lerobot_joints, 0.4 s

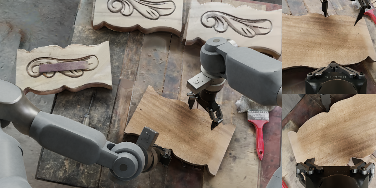R joints 33 69 -106 79 33 8 -69, 401 -161 27, -38 -3 -92, 64 71 -29, 102. L joints 6 -56 74 -127 -119 2 -63, 278 -74 26, 29 -41 -86, -39 -88 28, 0. Camera 88 -11 1183, 30 5 -95, 17 -98 0
{"right_j1.pos": 33.3, "right_j2.pos": 69.4, "right_j3.pos": -106.3, "right_j4.pos": 79.1, "right_j5.pos": 33.2, "right_j6.pos": 7.5, "right_j7.pos": -69.1, "right_grip.pos": 100, "left_j1.pos": 5.6, "left_j2.pos": -56.5, "left_j3.pos": 73.9, "left_j4.pos": -126.9, "left_j5.pos": -119.2, "left_j6.pos": 1.7, "left_j7.pos": -62.6, "left_grip.pos": 0}

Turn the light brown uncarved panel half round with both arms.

{"right_j1.pos": 31.9, "right_j2.pos": 74.9, "right_j3.pos": -105.5, "right_j4.pos": 75.2, "right_j5.pos": 30.2, "right_j6.pos": 14.3, "right_j7.pos": -71.4, "right_grip.pos": 99, "left_j1.pos": 7.9, "left_j2.pos": -59.4, "left_j3.pos": 71.3, "left_j4.pos": -125.2, "left_j5.pos": -119.7, "left_j6.pos": -7.1, "left_j7.pos": -68.4, "left_grip.pos": 0}
